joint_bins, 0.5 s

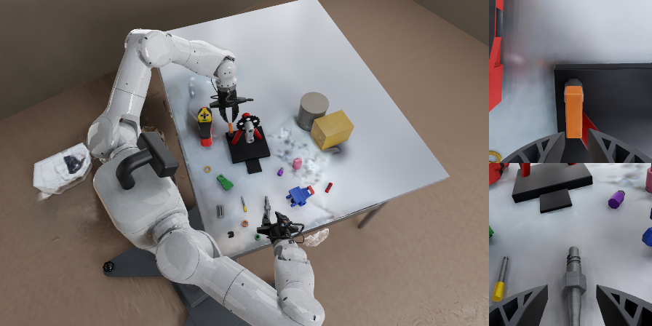R joints 26 -21 -80 -112 75 -23 17, 332 -158 60, 36 79 -50, 84 -50 -18, 37. L joints -38 -64 81 -81 122 22 51, 441 267 124, -9 -20 -98, 92 -39 0, 26. Camera -6 -449 1199, 30 41 -86, 81 -59 0

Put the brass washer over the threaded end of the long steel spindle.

108 125 136 135 128 112 125 102 128 128 128 128 128 128 128 78
